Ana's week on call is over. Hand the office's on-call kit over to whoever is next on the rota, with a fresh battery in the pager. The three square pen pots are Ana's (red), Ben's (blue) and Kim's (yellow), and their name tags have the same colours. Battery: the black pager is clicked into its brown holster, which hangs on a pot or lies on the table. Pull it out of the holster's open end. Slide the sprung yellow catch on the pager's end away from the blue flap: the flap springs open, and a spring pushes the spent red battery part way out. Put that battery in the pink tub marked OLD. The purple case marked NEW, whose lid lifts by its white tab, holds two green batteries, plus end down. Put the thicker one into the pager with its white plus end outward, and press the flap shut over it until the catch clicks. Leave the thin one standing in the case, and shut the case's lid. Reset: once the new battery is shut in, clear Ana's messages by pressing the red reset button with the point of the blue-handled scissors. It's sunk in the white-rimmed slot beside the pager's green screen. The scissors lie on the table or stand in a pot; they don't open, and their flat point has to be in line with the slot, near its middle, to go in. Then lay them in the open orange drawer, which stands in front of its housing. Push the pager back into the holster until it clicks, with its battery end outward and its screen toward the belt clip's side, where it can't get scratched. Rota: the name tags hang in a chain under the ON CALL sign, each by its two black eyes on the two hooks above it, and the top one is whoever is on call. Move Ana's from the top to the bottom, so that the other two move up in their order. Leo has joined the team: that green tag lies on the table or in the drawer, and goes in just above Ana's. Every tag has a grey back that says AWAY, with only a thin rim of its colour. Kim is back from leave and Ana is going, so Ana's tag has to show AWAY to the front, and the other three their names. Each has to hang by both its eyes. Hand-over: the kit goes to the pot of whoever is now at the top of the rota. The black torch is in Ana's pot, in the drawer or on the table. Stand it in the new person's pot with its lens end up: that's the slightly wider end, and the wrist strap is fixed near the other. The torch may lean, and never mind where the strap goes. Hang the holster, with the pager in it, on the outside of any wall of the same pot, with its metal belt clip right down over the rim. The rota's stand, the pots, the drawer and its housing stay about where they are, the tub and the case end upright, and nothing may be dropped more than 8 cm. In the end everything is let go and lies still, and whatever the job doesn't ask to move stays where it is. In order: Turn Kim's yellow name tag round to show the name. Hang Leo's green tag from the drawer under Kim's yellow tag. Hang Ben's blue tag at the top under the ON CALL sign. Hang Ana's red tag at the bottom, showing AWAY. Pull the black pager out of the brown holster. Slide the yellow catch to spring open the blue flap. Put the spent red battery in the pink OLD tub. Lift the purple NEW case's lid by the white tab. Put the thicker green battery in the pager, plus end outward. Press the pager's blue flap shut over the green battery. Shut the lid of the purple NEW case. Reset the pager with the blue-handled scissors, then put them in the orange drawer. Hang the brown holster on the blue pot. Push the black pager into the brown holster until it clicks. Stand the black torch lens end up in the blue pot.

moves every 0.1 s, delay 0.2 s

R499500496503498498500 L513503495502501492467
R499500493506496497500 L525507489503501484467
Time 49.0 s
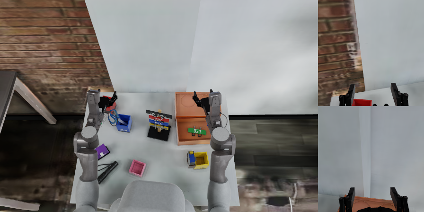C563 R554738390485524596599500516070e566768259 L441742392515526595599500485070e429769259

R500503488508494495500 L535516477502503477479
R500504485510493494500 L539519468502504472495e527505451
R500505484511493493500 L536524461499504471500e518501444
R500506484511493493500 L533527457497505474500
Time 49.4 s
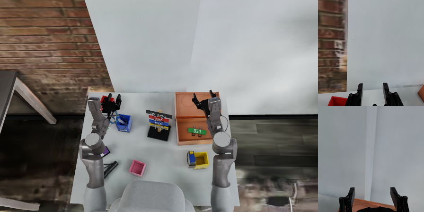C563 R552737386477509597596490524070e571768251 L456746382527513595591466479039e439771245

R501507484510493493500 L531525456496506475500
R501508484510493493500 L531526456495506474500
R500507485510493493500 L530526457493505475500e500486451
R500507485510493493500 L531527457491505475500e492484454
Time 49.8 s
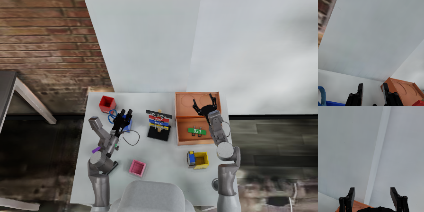C563 R551737379466495594592476532070e577767241 L470755365539505592569433474038e445768225

R501506485510492493500 L535528458490506476500
R501507485510492493500 L537528461489506475500
R501506486511493493500 L541528469486505474500e507486477
R500506486511493493500 L545527475483504473500e505490485
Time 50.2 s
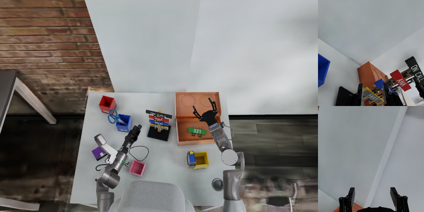C563 R551737374456485588586463537070e581765236 L482763351547501589542412479038e447763212

R501505487509494494500 L548523485483504477500
R501505488508494494500 L546519495484502480500
R501504492506496495500 L534510501489501486500e504504509
R502503495504498497500 L523505503493501492500e495507509
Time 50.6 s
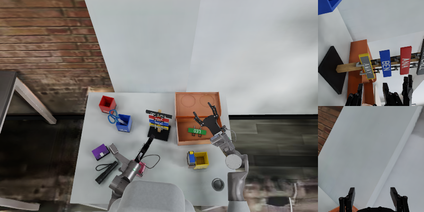C563 R550738368445476580578450538070e584764235 L500773344551505586508400501038e451760208

R501502498 L511501502497501497500
R501502500 L504500501
hold
hold
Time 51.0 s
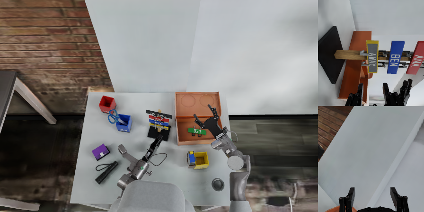C563 R550739366443474578576447538070e585764235 L505774345552507585501400507038e452762212

hold
L506500510500504500500
L511500518500507500500
L507498516501505500500e481515525
L506499513501504500500e476513524
L509501512501505501500
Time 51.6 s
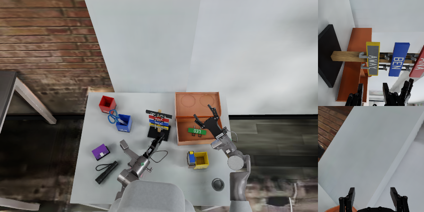C563 R550739366443474578576447538070e585763235 L508774350558506581501400508038e449765218

L509499513501504500500
L506499509e482507520
L504500508e477506518
L506501506
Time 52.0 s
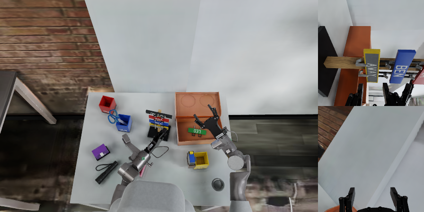C563 R550739366443474578576447538070e585763235 L511774354561506579500400507038e444768225

L506500506
L505500506e486503515
L505500506e482503517
L504501504
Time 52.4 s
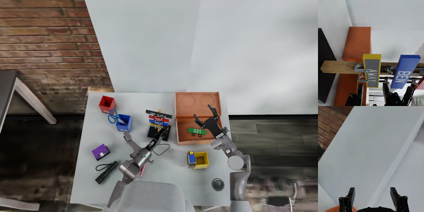C563 R550739366443474578576447538070e585763235 L512774357561506579500400507038e439770230

L503500502
hold
hold
hold
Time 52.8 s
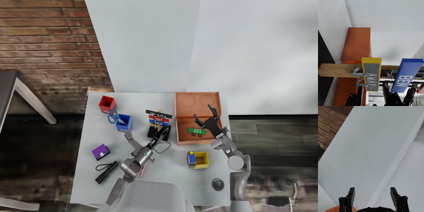C563 R550739366443474578576447538070e585763235 L513774358561506579501400507038e436770233

hold
L500500500500501500461
L500500500500501500461
L500500500500500501475
L500500500500500501477
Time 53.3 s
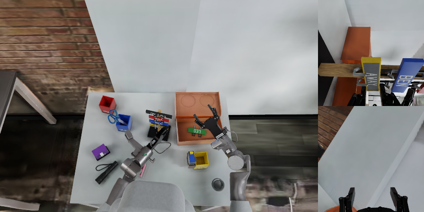C563 R550739366443474578576447538070e585763235 L514774358562506578501400507024e436770234

L500500500500500500477
L500499500500500500477
L500499499
hold
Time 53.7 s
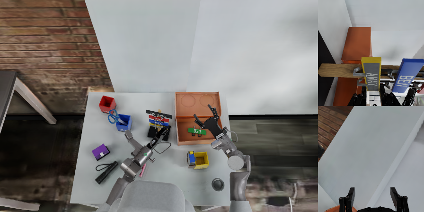C563 R550739366443474578576447538070e586763235 L513774358562506578502400507024e436770234

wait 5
R492500494505496497468 L499500498
R485499488510492493468 L499499496
R477501482515488490479 L498496494
R473500477519485488495 L498494493e484499501
R472500476520484487500 L497495488e479498497
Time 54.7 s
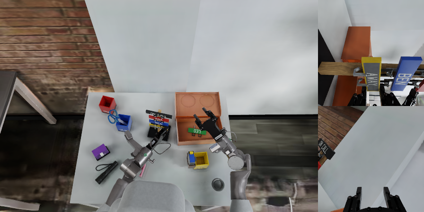C563 R543738360430468564564432536039e587763239 L513773356561506579502400507024e433770232

R473499477520485487500 L497496482
R473499477520485488500 L494494470504509501490
R474498476521485488500 L491492460507518503490
R474498477521485487500 L485490459510524506490
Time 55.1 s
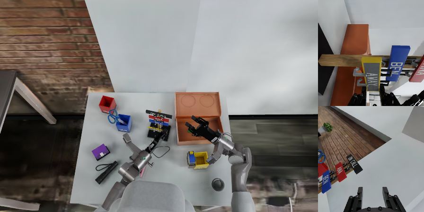C563 R532738350414468540544414526039e592760245 L512770349566504575502400504024e425768231

R473499474521484486500 L485485459512528507490
R469503468524481484500e555440542 L483483464512529508490
R467504462528478482500e539448544 L484481467513530507490
R466503461529477481500e523459543 L484479469514530507490
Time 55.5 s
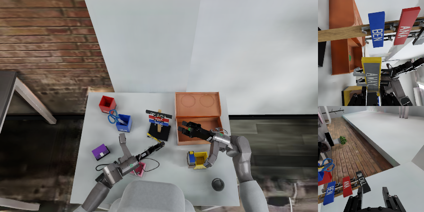C563 R521737342404475515526404506039e605749258 L507764329592502539508401485024e403760235

R467501465529478481500e510470539 L483480471513529508490
R469497474526481485500 L484479472513529507490
R469495480523484488500 L484479472513529507490
R469496482520485490500 L486481474511527506490
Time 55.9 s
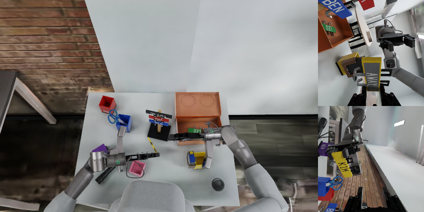C563 R509739330402501483503404473039e609738272 L501756314600507497505407464024e390751249

R471496484518486491500e494482531 L487482477510524506490e482470542
R479497489513490493500e497481524 L491487484508517504490e483470533
R486497492509493495500 L493493490506511504490
R492498495504497498500 L497497495502505502490
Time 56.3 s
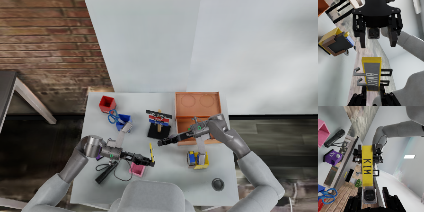C563 R500739325407519470497412453039e607734281 L497750305594516469499412452024e385744261

R496497497 L499498499e497494505
R499499498e502496502 Le497495502
R499499498e502496502
hold
